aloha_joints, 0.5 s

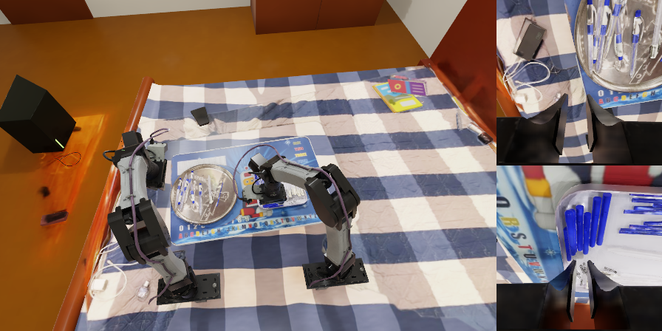R joints 33 111 72 -53 0 -61, 284 -103 25, -3 -1 -100, 100 7 -3, 14. L joints 16 98 83 -60 8 25, 330 336 142, 29 -7 -95, -18 -98 1, 24. Camera -142 41 981, 53 -3 -85, -9 -100 -2
[0.284, 1.707, 1.445, -1.042, 0.144, 0.445, 0.28, 0.570, 1.942, 1.259, -0.921, -0.002, -1.070, 0.16]

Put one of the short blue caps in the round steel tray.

[0.284, 1.707, 1.445, -1.042, 0.144, 0.445, 0.28, 0.586, 1.973, 1.267, -0.878, -0.003, -1.049, 0.17]
